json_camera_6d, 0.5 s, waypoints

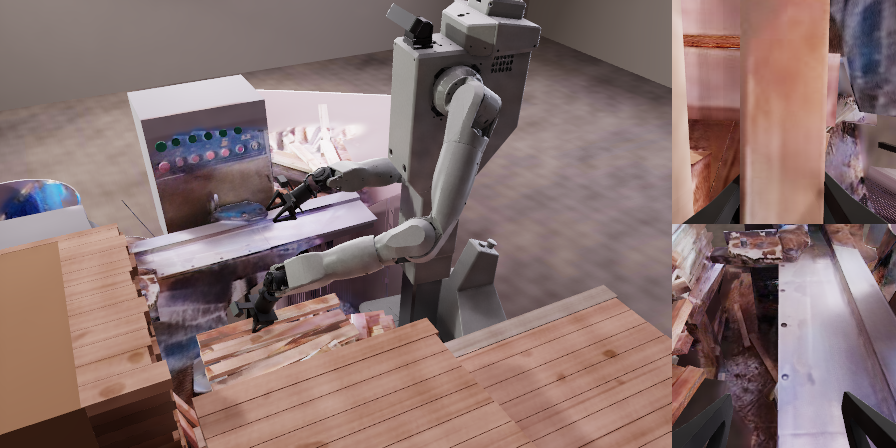R -213 -34 2014, -83 56 -5, -41 -53 74, 67. L -262 319 1884, -43 71 55, -42 -70 58, 41. Base. Head 3 58. Camera 1240, 0 -83 -56
{"right": {"position": [-0.213, -0.034, 2.014], "rotation": [-0.387, -0.636, -0.668, -0.405, -0.533, 0.743], "gripper": 0.067}, "left": {"position": [-0.262, 0.319, 1.884], "rotation": [-0.797, -0.017, -0.603, -0.421, -0.700, 0.576], "gripper": 0.041}, "base": [0.000, 0.000, 0.000], "head": [0.046, 1.006]}

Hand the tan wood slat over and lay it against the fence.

{"right": {"position": [-0.206, -0.014, 2.005], "rotation": [-0.400, -0.617, -0.677, -0.371, -0.567, 0.736], "gripper": 0.068}, "left": {"position": [-0.261, 0.293, 1.865], "rotation": [-0.799, -0.015, -0.601, -0.421, -0.700, 0.577], "gripper": 0.000}, "base": [0.000, 0.000, 0.000], "head": [0.045, 1.007]}
